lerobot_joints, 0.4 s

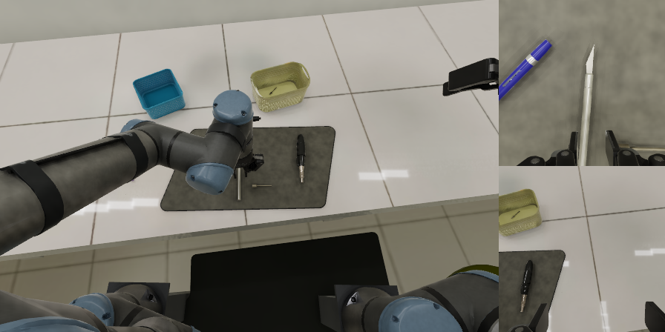R joints -73 -54 -112 -78 82 15, 371 -361 418, 46 0 -89, 1 -100 0, 87. L joints -108 -98 -126 -47 90 -25, 378 35 53, 0 -1 -100, 11 -99 1, 29. Camera 74 -1 748, 43 1 -90, 1 -100 -1
{"right_j1.pos": -72.7, "right_j2.pos": -53.6, "right_j3.pos": -111.5, "right_j4.pos": -78.2, "right_j5.pos": 82.4, "right_j6.pos": 14.8, "right_grip.pos": 100, "left_j1.pos": -107.9, "left_j2.pos": -97.8, "left_j3.pos": -125.5, "left_j4.pos": -47.0, "left_j5.pos": 89.9, "left_j6.pos": -24.7, "left_grip.pos": 33}

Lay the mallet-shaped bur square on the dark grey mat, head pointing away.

{"right_j1.pos": -72.7, "right_j2.pos": -53.6, "right_j3.pos": -111.5, "right_j4.pos": -78.2, "right_j5.pos": 82.4, "right_j6.pos": 14.8, "right_grip.pos": 100, "left_j1.pos": -114.1, "left_j2.pos": -96.8, "left_j3.pos": -120.4, "left_j4.pos": -53.1, "left_j5.pos": 90.1, "left_j6.pos": -73.3, "left_grip.pos": 33}
